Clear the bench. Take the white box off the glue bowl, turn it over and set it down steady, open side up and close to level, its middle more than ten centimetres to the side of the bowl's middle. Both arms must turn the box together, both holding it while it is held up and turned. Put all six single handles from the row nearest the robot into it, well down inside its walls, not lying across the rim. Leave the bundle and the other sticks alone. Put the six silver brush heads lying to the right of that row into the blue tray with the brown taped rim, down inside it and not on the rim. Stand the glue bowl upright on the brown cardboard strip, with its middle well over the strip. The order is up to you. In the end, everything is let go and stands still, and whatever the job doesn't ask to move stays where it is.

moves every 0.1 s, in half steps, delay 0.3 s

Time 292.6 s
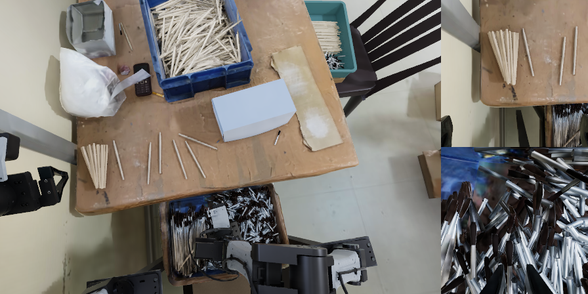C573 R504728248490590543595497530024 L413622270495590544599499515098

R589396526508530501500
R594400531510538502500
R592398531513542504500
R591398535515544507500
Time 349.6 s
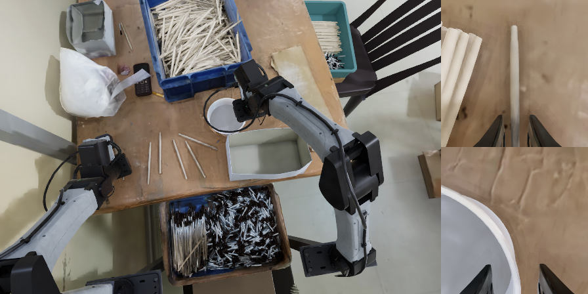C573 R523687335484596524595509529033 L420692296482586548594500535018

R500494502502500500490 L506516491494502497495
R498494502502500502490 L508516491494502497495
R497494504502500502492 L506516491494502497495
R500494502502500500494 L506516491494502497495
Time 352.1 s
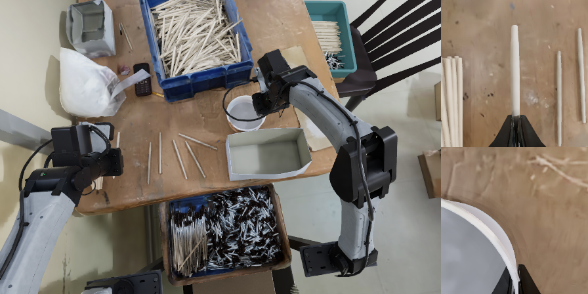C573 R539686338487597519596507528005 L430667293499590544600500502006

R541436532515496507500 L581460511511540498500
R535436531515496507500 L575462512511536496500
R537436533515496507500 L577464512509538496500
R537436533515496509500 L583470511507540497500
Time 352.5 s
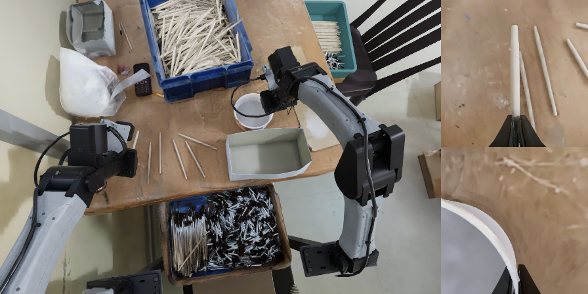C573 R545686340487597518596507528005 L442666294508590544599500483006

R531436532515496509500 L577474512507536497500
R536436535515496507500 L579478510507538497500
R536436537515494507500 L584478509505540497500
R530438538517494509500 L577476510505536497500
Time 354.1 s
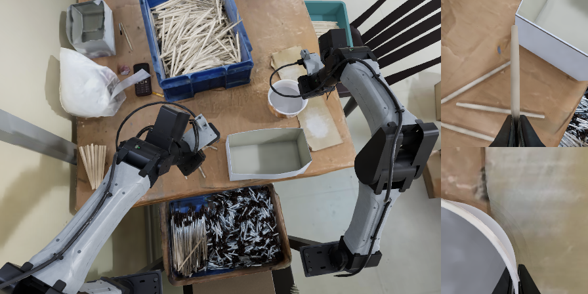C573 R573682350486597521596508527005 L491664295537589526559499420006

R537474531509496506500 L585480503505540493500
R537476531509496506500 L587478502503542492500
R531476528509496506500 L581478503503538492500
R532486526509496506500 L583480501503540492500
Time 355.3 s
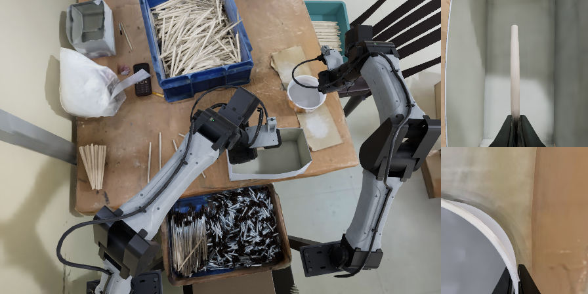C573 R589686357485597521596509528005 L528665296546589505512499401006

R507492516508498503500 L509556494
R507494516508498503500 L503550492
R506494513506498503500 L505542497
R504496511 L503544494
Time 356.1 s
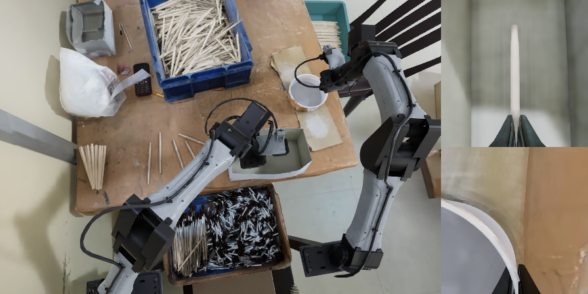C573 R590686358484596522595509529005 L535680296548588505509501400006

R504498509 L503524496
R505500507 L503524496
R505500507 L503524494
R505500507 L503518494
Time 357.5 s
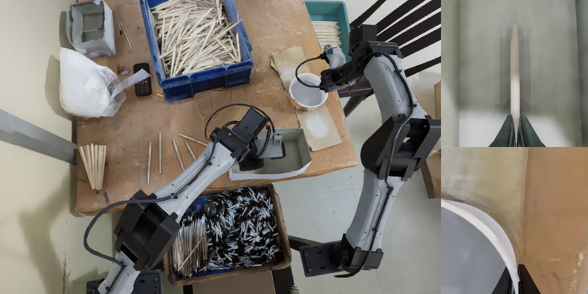C573 R591686359483596523595510530005 L535687296548588504509500400006

R503500505 L502502498
R503500505
R503500505
R503500505
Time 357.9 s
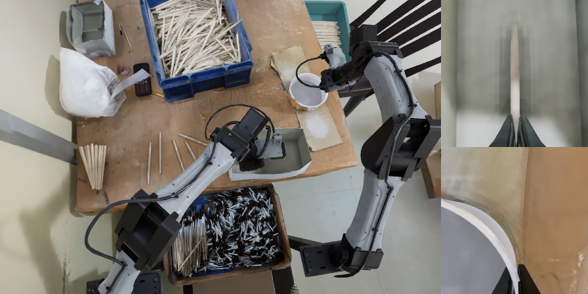C573 R591686359482596523595510530005 L535688296548588503509499400006

R503500505
R503500505
R503500505
R503500505
R503500505
R501500504
R503500505
R503500505
R503500505
R501500504
R501500504
R503500505502500498527 L500470500500502500535
R503500505502500498527 L500440500500502500535
R502500498500500500515 L506408503502502498518
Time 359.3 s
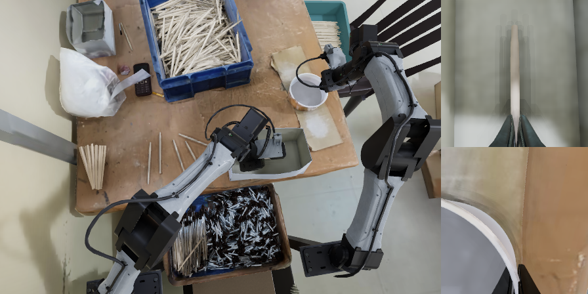C573 R591686359482596523595510530005 L535688295549587503509498400006

R501496496 L514412513509502494500
R498494498 L508408514509500494500
R496494497 L497400508507500495500
R496494497 L498378512509500494500
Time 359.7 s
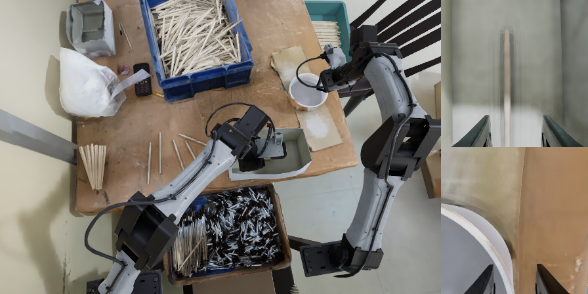C573 R591687360482595524595510530031 L534682294546589500509495401040

R496494497 L502398511512502492500
R496494497 L484408511512494492500
R496494497 L454416506509486496500
R496494497 L454418506509486496500
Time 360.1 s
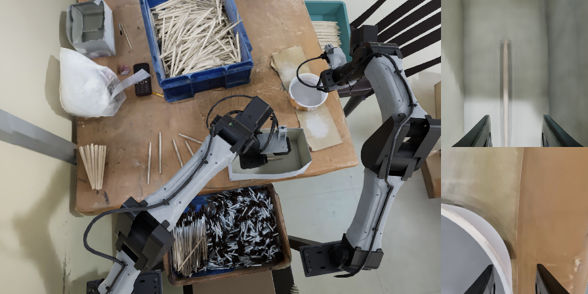C573 R591687360482595524595510530031 L534672294546589499509494401040

R496484497 L452418509511472496500
R497476495 L452432507511462496500
R498462498 L446446508508450499500
R498450502 L439450511506444499500
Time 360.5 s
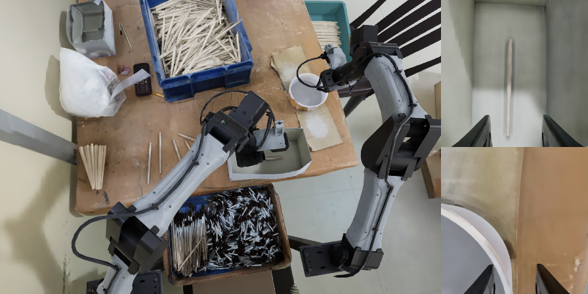C573 R591687360482595524595510530031 L530667294547588502513495401040

R499444506 L436450515508440499500
R500448502 L434452514508438499500
R500452500502502498500 L434454514508438499500
R500456498 L434454516510438500500
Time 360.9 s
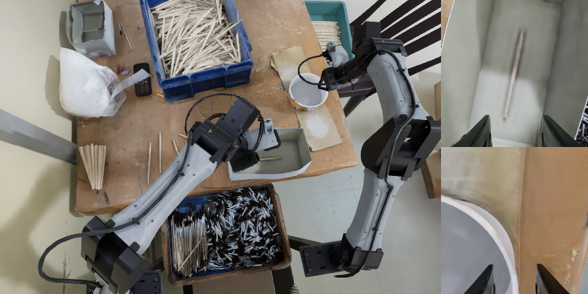C573 R591683359482596523595510530031 L525665293546588512533495406040

R502460490502504498500 L434456518510438502500
R504462487504508499500 L434456518510436502500
R506456479505510497500 L434456518510436500500
R509440475507512497500 L432456518512436500500
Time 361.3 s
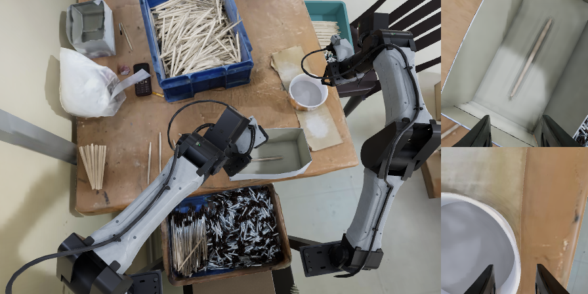C573 R591676359482595524595510530031 L517664293539589523557496418040

R512420478511512496500 L432454516513436498500
R514416480513514494500 L432454518514436499500
R515428474511516494500 L432456518514436501500
R516440468509518494500 L432456518514436501500
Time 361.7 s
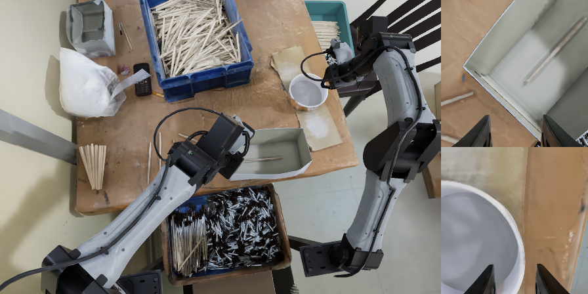C573 R591676356482596523595511528031 L510664293530590532577496437040

R517448462509518494500 L430460516512436500500
R517448462509520494500 L427462511512436500500
R517446460509520494500 L427466509512436502500
R517446462509520494500 L425470511512436502500
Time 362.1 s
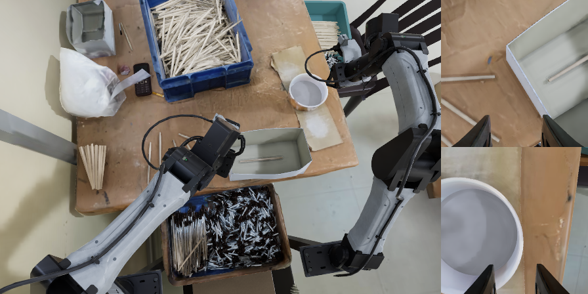C573 R592670353485595527597509523031 L503664294519590540592498461040

R519450461509520494500 L429476511514436503500
R519452461509520494500 L431482510514436503500
R520454459509520494500 L437490509514436503500
R519454461511520494500 L443498510514436503500
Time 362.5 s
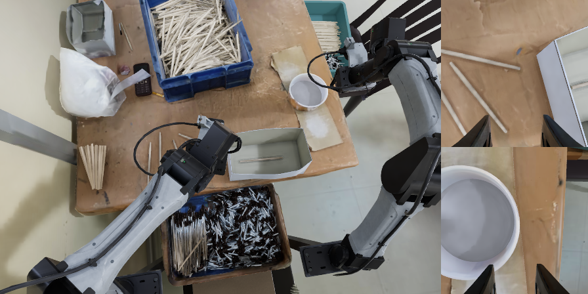C573 R594667348488594531598507517031 L495665294506590543599499487040

R520454459511520494500 L450510509511436504500
R520454459509520494500 L456524508509436506500
R518456459509520494500 L466540506507442507500
R517458460509522494500 L474544509509446506500
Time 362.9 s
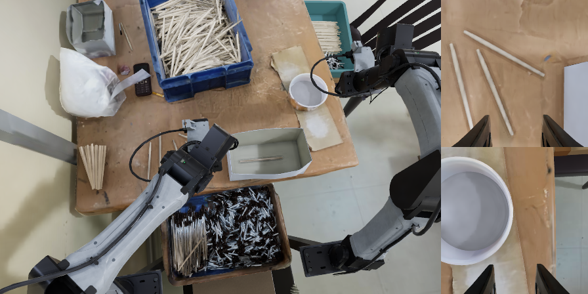C573 R596665343491593535599505510031 L489666295494589545599498516040

R517460462509520496500 L477548512511462506500
R518464467509518496500 L484548509513476506500
R515466472509514496500 L485546505511488506500
R513470474507512495500 L485540503509492508500
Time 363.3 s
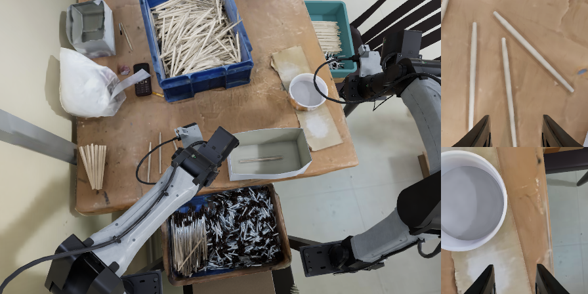C573 R597661338495593538600504503031 L485676295481590540591501542040

R510472479505512495500 L485528503506496509500
R513470474507514495500 L487520506506496509500
R514468470507514493500 L487514506506498509500
R514466468509514494500 L487508506506498509500
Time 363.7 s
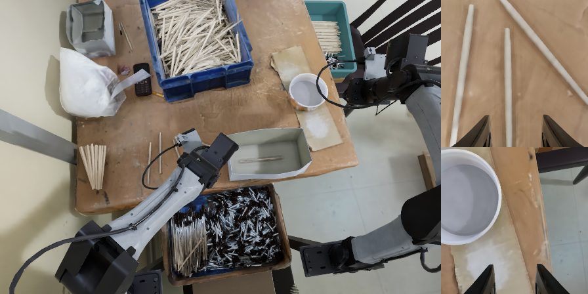C573 R598660336497592539600504499031 L485686295480589540588499548040

R515464472509514494500 L487508506506498509500
R515468474507514495500 L489506506506498509500
R515472474507514495500 L487508506506498509500
R513474472507514495500 L487508506506498509500
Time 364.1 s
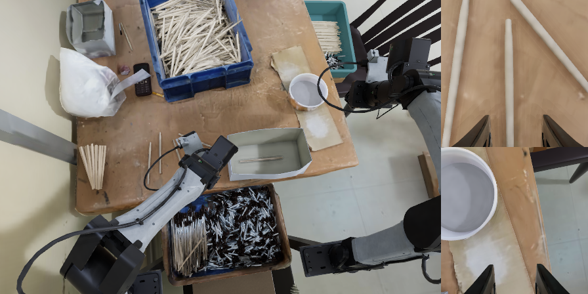C573 R599658333499591541600503495031 L485690295479589540588499548040

R513474474507512495500 L489504506506498509500
R511474482507510495500 L487504504504498509500
R511476486505508495500 L487504502504498509500
R509480485505508495500 L487504502504498509500
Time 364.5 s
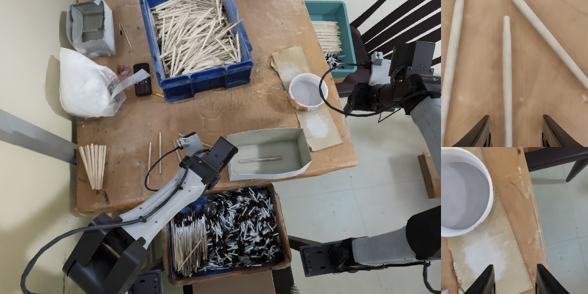C573 R600657331501591542600503492031 L485692295479589541588498548040

R508480487505506495500 L487504502502498509500
R507480485505506497500 L487504502502498509500
R506478487505506497500 L487504502502498509500
R506478487505506497500 L487504502502498509500
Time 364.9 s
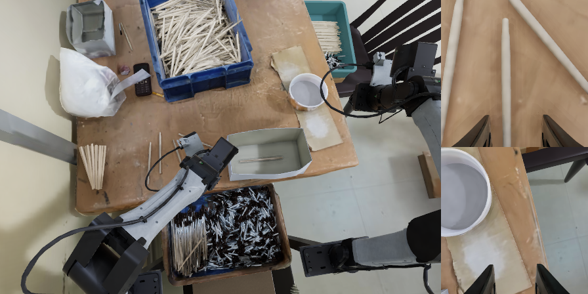C573 R600657330502590543600502490031 L485692296479588542588498548040

R506478487505506497500 L487504502502498509500
R506478487505506497500 L487504502502498509500
R506478487505506497500 L487504502501498506500
R506482489505506497500 L490504500
R506490491 L492504499
R503500494 L494504499
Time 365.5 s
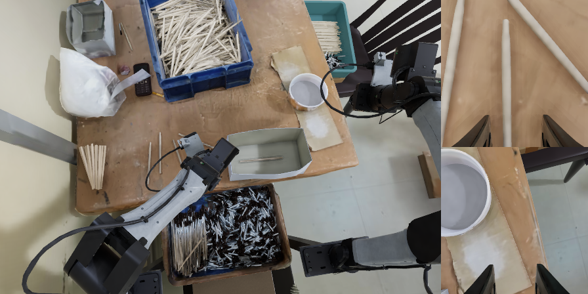C573 R600656330503590543599502490031 L485692296478588543588499548040

R503504496 L494504499
R502504498 L494504497
L494504497
L494504497
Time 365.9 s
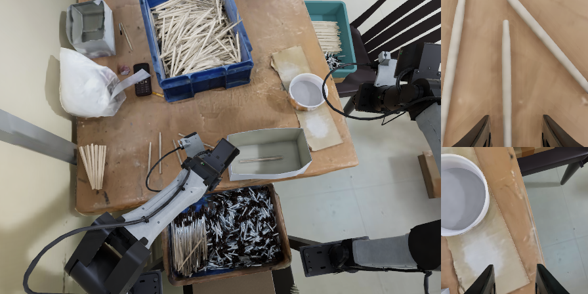C573 R601654329504589545599501488031 L485692296477587543588500548040

L494504499
L494504499
L494504497
L494504497
L494504497
L494504497
L494504497500498502495
L494504497500498502495
L496504497500500502490
L498504498498500500490
L498504498498500500490
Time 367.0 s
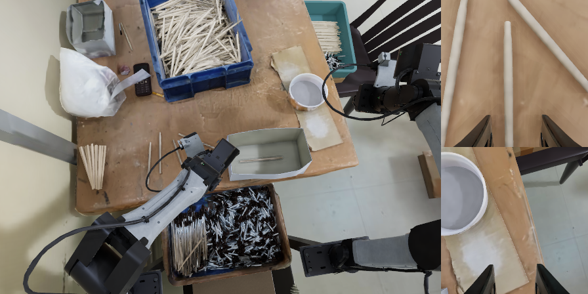C573 R601654329505589544599501488031 L484692296476587543588500548037

L501504496498500500490
L501504496496500499490
L501504496496500499490
L501504496496502497492
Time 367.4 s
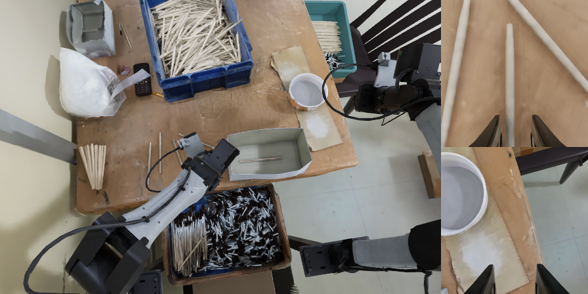C573 R601654329505589544599501488031 L484692296475586544588500548022

L503504496496502497494
L503504494496502497495
L505504495494502497495
L505504495494502497495
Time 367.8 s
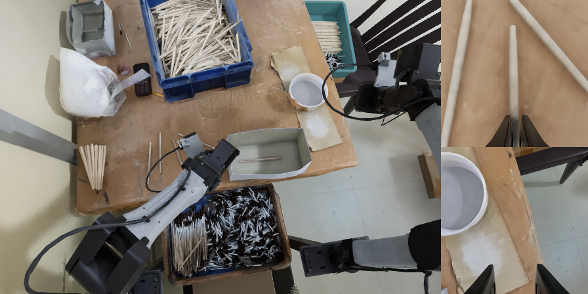C573 R601654329505589544599501488031 L484692296474586544587501549008

L505504495495502495495
L505504495494502497495
L505462495494504497505
L505418495496506497500
L514400503501522494500
L527384521510536488500
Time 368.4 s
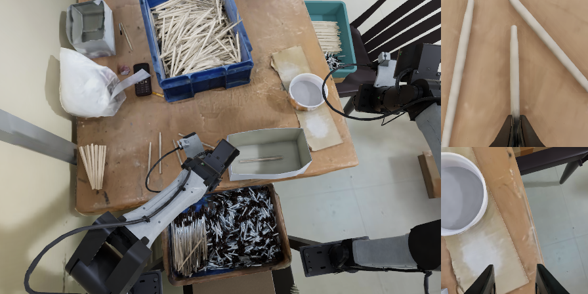C573 R601654329505589544599501488031 L483692296474586544587502549006

L532376526512548488500
L531382522512554492500
L533394520509558496500
L538398517509560496500
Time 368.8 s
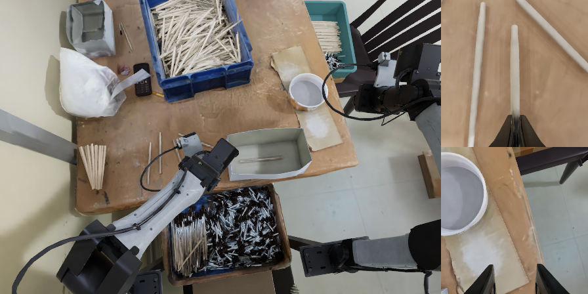C573 R601654329505589544599501488031 L482686293475588541591507540006

L545400518509560496500
L553398520511560494500
L563398524514560492500
L567400520514560490500
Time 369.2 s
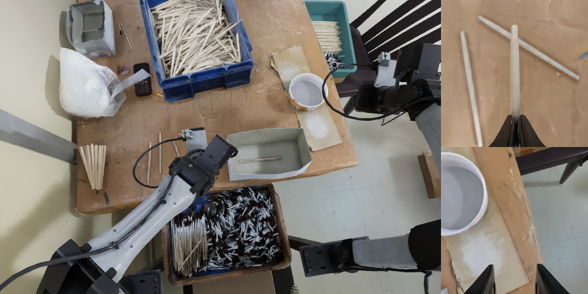C573 R601654329505589544599501488031 L486677294485588545598508515006

L576404520516560491500
L580408519516562491500
L582416519514562490500
L585426515514562492500
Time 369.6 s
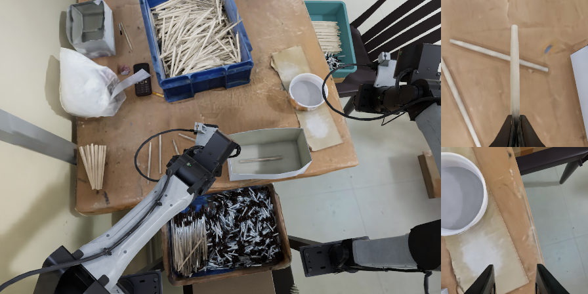C573 R601654329505589544599501488031 L492673295496589546599510489006

L587440514512562492500
L588454510509564496500
L586460508509564496500
L588456508509564496500
